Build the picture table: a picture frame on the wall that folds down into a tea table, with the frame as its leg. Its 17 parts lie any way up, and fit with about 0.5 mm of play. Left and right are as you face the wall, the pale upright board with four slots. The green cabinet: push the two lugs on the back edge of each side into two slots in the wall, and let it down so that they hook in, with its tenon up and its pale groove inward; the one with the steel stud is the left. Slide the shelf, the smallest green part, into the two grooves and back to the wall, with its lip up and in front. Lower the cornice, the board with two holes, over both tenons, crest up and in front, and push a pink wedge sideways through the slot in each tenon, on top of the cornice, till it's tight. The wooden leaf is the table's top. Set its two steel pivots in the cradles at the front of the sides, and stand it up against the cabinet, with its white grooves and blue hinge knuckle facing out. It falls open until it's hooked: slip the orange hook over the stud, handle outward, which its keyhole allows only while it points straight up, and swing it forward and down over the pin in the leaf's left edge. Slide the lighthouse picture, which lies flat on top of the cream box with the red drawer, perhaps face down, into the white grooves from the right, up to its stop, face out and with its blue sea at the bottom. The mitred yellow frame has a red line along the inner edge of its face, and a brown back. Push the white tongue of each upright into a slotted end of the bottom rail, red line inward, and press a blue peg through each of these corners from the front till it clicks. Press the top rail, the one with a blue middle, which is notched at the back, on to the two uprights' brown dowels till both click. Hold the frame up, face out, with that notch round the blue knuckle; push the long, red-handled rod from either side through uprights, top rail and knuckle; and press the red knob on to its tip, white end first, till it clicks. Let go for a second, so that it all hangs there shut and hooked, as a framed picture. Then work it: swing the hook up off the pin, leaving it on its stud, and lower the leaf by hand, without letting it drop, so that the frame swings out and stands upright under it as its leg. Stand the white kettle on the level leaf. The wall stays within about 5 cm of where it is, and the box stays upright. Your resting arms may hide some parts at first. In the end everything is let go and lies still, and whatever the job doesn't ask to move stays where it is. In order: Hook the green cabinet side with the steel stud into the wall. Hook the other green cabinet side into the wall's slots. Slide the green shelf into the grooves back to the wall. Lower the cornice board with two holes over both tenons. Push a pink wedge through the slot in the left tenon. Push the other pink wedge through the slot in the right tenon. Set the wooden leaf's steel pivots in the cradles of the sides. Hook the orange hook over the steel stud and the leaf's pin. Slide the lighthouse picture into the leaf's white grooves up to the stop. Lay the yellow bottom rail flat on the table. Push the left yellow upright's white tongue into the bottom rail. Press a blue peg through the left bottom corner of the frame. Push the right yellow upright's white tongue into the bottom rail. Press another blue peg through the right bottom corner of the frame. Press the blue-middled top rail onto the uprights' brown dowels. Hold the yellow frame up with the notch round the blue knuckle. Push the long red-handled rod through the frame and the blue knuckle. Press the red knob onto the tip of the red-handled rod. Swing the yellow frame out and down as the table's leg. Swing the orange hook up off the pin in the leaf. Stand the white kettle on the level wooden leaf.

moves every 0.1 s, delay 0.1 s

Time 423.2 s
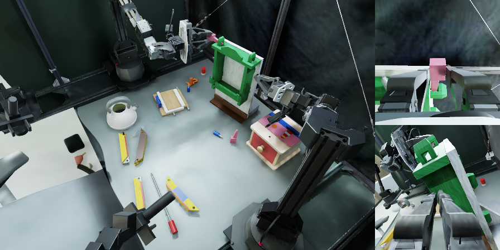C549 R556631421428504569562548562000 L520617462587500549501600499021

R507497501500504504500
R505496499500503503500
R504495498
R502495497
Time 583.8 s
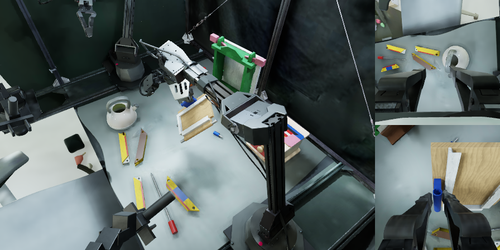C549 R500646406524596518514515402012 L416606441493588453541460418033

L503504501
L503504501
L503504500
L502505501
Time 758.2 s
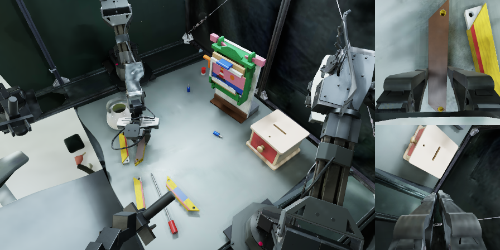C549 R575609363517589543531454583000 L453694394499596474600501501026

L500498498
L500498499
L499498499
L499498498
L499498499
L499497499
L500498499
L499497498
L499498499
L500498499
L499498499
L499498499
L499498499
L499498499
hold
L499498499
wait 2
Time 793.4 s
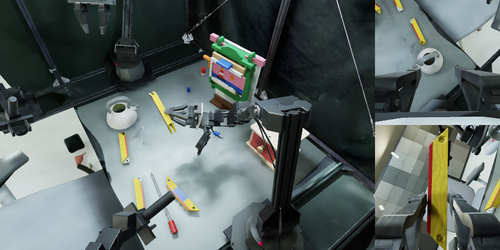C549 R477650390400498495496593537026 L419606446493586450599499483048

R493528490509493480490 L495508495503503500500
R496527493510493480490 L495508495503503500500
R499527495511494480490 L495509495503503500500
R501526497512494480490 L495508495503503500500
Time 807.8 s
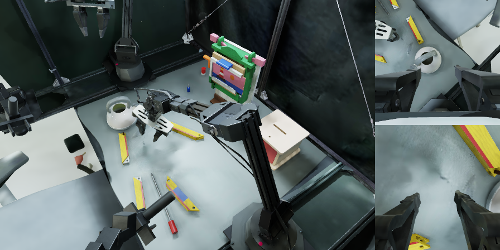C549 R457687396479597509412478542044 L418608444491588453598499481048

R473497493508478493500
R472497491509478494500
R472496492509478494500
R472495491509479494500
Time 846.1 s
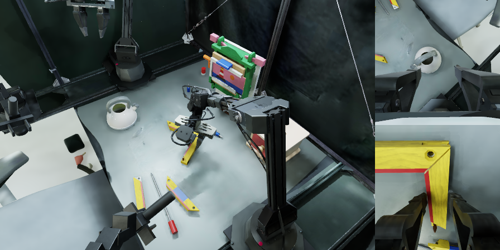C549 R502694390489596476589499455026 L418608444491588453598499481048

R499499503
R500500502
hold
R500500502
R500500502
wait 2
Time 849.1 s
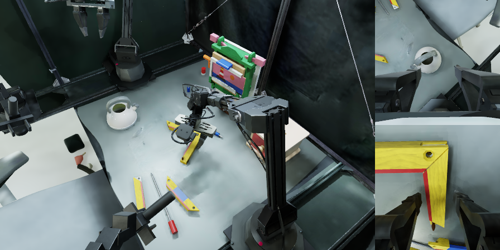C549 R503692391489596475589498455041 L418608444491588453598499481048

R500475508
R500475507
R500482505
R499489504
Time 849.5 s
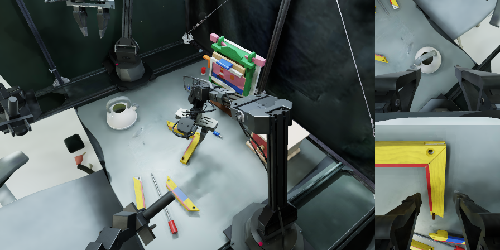C549 R503686392489596475589499455041 L418608444491588453598499481048

R499492503
R498494503
R499494503
R499494502
R499494502
R499494502
R499494503
R499494503
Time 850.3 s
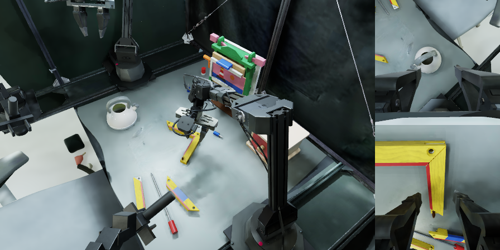C549 R503685392489596475589499455041 L418608444491588453598499481048

R499496502
R499496502
R498496501
R499496502
R498496501
R498496501
R498496501
R499496502
R498496501
R498496501
R502497504500508497500
R505497507500516494500
R508499508499520493500
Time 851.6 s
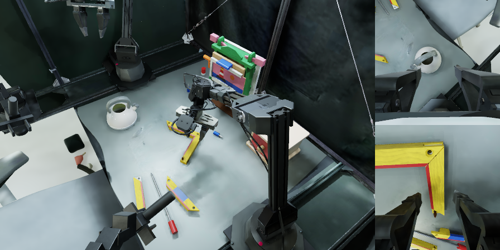C549 R504684393490597476584496447041 L418608444491588453598499481048

R509501509499520492500
R508503507499517493500
R506503505499513494500
R505504504499511495500
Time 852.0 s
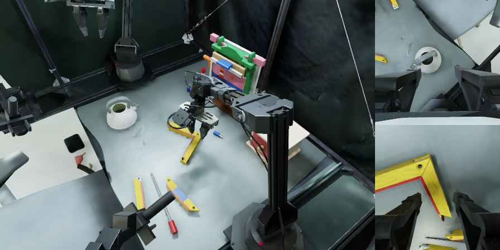C549 R507684396493597478570489429041 L418608444491588453598499481048

R504504505499510496500
R504503504499510496500
R504502504500510496500
R505503505500511495500
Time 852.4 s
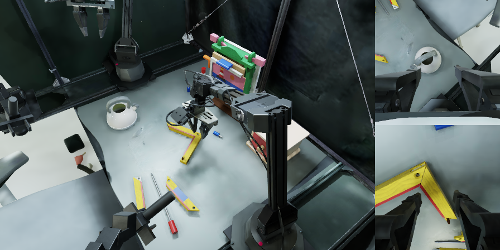C549 R509684397495597478559485421041 L418608444491588453598499481048

R505503505500511495500
R504503504500510496500
R504503504500510496500
R504502505500511496500
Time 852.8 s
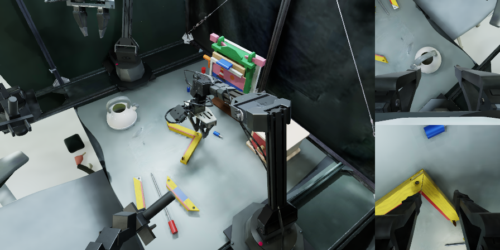C549 R510684398497598479547483414041 L418608444491588453598499481048

R505503504499511496500
R504503504500510496500
R504503504500510496500
R504503505500510496500
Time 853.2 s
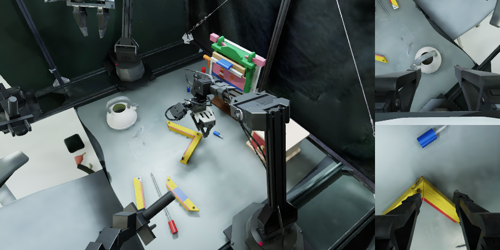C549 R512685399499598479534481408041 L418608444491588453598499481048

R504503505500510496500
R504503504500511496496
R505502504501511495500
R504502505501510495500
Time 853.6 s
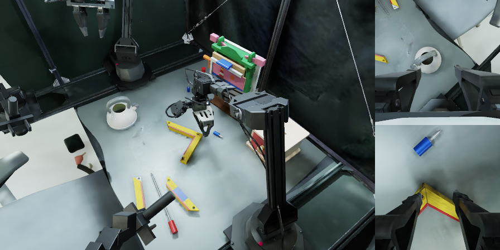C549 R513685401502598480520480404038 L418608444491588453598499481048

R504502505501510496500
R505502506501514495500
R508503507501519493500
R509503508502520492500
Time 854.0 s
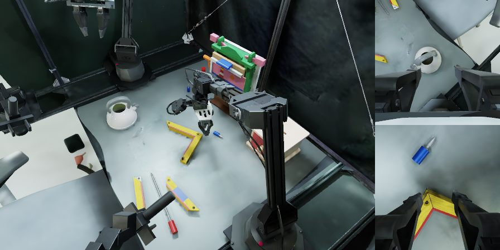C549 R515685402505598480501480402038 L418608444491588453598499481048

R508502508502520492500
R508502508503520492500
R508502508503520492500
R507502507503517494500
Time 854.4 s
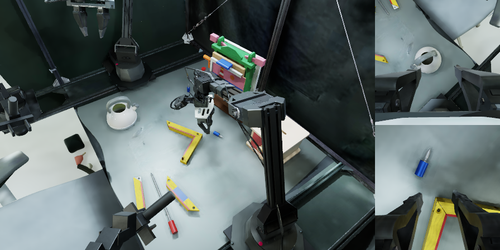C549 R518685405510598481473485405038 L418608444491588453598499481048

R506503506502513495500
R505502506502511496500
R504502505502510496500
R504501505502510496500
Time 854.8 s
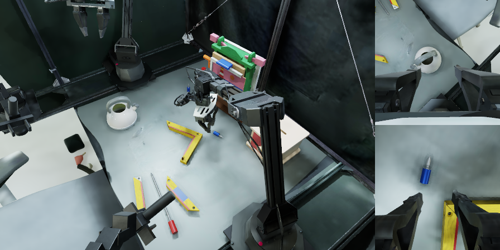C549 R520685406513598482458489410038 L418608444491588453598499481048

R504501505502510496500
R504501506502511496500
R505502505502511496500
R504502505503510496500
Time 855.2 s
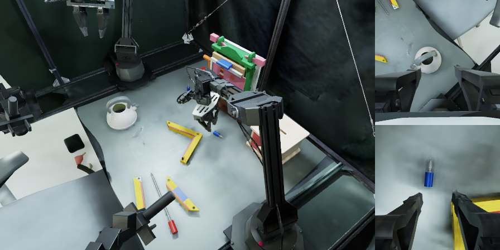C549 R521685407515597482445493417038 L418608444491588453598499481048

R504501505503510496500
R504501506503510496500
R504502506502510496500
R503502505502506498500
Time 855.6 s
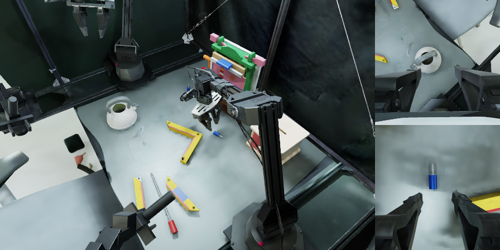C549 R523685408518597483435499424038 L418608444491588453598499481048

R502501503501503499500
R500501502
R499500502
R499501503
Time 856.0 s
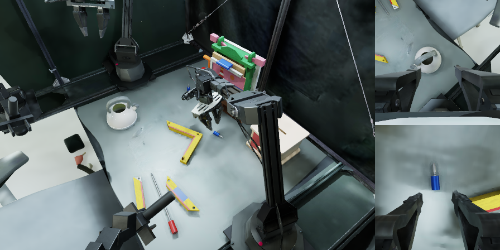C549 R523685409518597483433499426038 L418608444491588453598499481048

R499502502
R499501502
R499501502
hold
hold
R499501502
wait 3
R501508499500497500500
R502514498500494500500
R503516496500493500500
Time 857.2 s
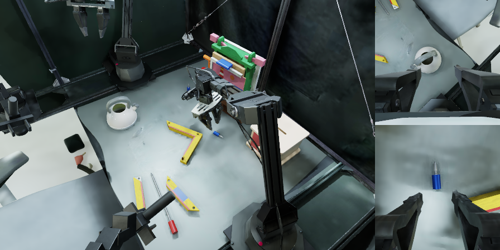C549 R523687410518597484434500425038 L418608444491588453598499481048

R504516494499494499500
R503514494499496500500
R502512494499497500500
R502510495
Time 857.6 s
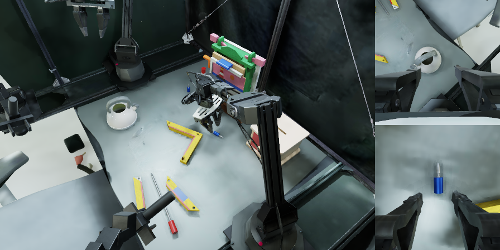C549 R524691409519597486438501422038 L418608444491588453598499481048

R503511494
R502511494
R503512494
R502508495
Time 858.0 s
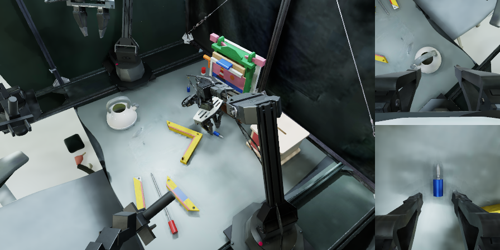C549 R525693409519597486438501421038 L418608444491588453598499481048

R502505495
R501504495
R501504495
R502504495
R502503496
R501503495
R502503496
R501503495
R501503495
R501503496
R501503496
R501503495
R502504494497498499500
R502505492496497499500
R502505493497498499500
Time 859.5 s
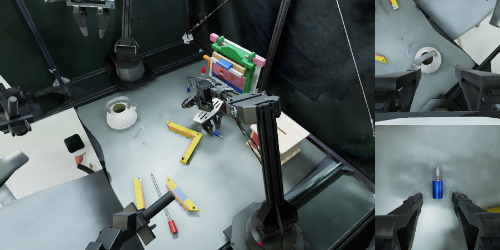C549 R525694408519597485439500421038 L418608444491588453598499481048

R502503494
R502503495
R502503495
R501502497
R500501499500500500500
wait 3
R500500498
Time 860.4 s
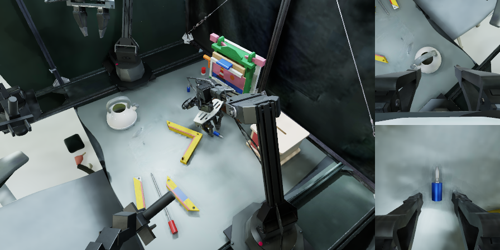C549 R525695408519597485440500420038 L418608444491588453598499481048

hold
R502500498
hold
hold
R500500497
R500500498
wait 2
R501500499500500500462
R501500499500500500462
R500499499500500500477
R500499498500500500487
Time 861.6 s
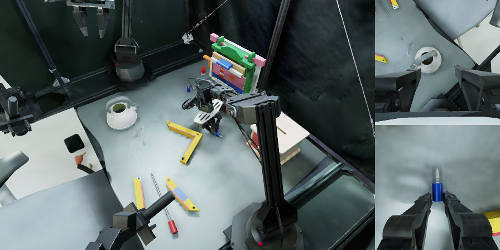C549 R525695408519597485440500420013 L418608444491588453598499481048

R500499499500500500487
R500499499500500500487
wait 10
R500487500
R500474501
R491465497
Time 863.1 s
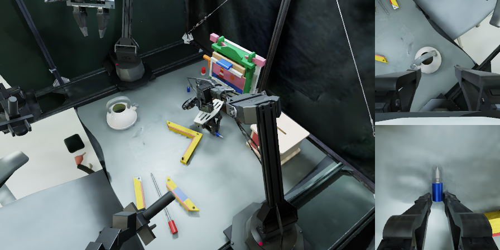C549 R526692406520597483439499421013 L418608444491588453598499481048

R481462495
R469470491504500502490
R459480487505499502490
R459488485505499502490
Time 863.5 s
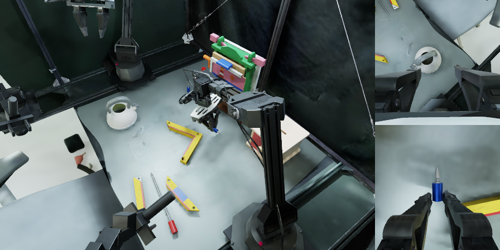C549 R519683403519597485438501422013 L418608444491588453598499481048

R469497494510501504490
R479503505517504506490
R489507514520505508490
R494507519521505509490
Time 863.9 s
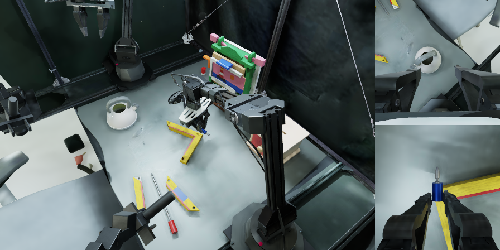C549 R511683403514599500434509425013 L418608444491588453598499481048

R496505517517503508490
R497502514514502507490
R500502512511502506490
R501501513511503506490
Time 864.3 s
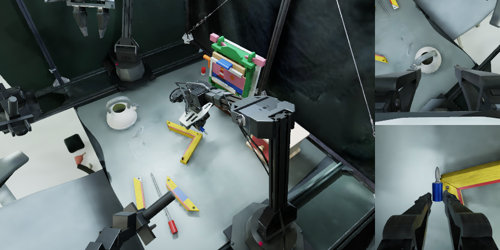C549 R509685407505598518431516430013 L418608444491588453598499481048

R502500513511503506490
R501500512511502506490
R500498511511502506490
R500499512510502506490
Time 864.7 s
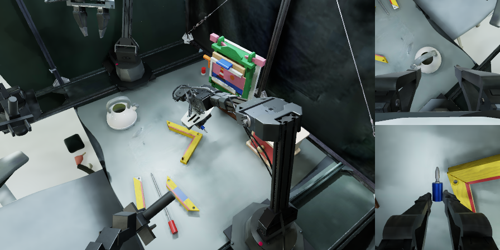C549 R510685411499595530428520434013 L418608444491588453598499481048

R501497514513503509490
R501495515517503511490
R501491515519503513490
R499489513519502514490
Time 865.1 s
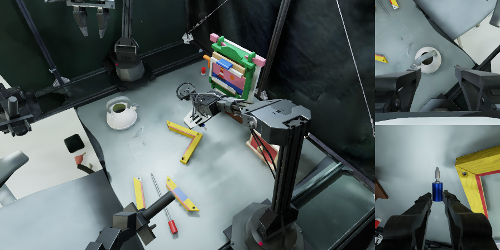C549 R510684415489588547423522441013 L418608444491588453598499481048

R499487509518501515490
R498486506518500516490
R498483503518500516490
R496483499517499516490
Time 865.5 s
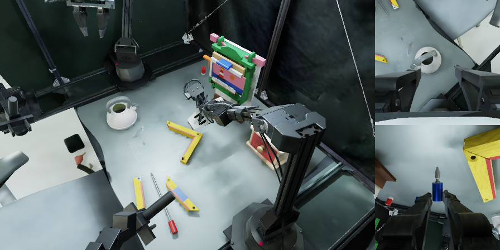C549 R510679417475572564418519446013 L418608444491588453598499481048

R495482495516498517490
R496480492516499518490
R496480488515498518490
R495480485514497519490
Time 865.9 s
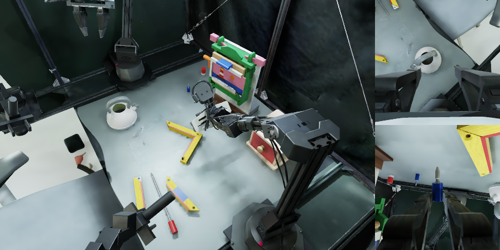C549 R508671413460552576416512447014 L418608444491588453598499481048

R495483481513496519490
R495485478513496519490
R498498485509497513490
R499510491504499508490
